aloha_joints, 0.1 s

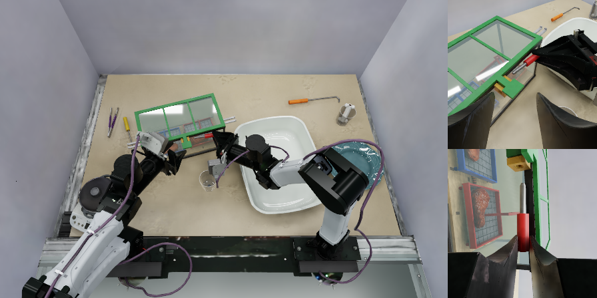R joints 43 105 41 55 -18 -80, 346 49 140, 47 87 -16, 28 3 96, 13. L joints -22 39 21 12 13 0, 266 160 210, 82 -56 -11, -56 -83 1, 50. Camera -150 22 976, 47 0 -88, -1 -100 0
[-0.382, 0.683, 0.367, 0.205, 0.221, 0.008, 0.57, 0.753, 1.835, 0.723, 0.954, -0.321, -1.388, 0.15]

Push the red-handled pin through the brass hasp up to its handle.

[-0.379, 0.685, 0.379, 0.219, 0.206, 0.017, 0.57, 0.761, 1.840, 0.690, 1.011, -0.329, -1.396, 0.00]
